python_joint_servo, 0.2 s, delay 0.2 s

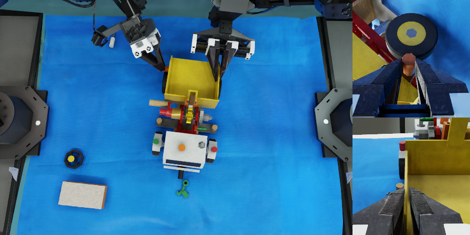R joints -40 40 0 62 111 -139, 97 -89 109, -99 11 -10, 11 99 1, 3. L joints 40 26 10 -53 73 -122, 141 59 69, -65 -42 -63, 71 -4 -70, 12. Camera -136 20 657, 23 -1 -97, 1 -100 1
right.servo_j([-0.700, 0.705, 0.005, 1.090, 1.930, -2.420])
right.gripper.move(0.003)
left.servo_j([0.701, 0.461, 0.181, -0.928, 1.275, -2.132])
left.gripper.move(0.012)

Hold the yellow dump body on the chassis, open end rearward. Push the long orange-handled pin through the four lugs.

right.servo_j([-0.701, 0.706, 0.002, 1.090, 1.929, -2.419])
right.gripper.move(0.014)
left.servo_j([0.700, 0.461, 0.183, -0.934, 1.271, -2.133])
left.gripper.move(0.023)
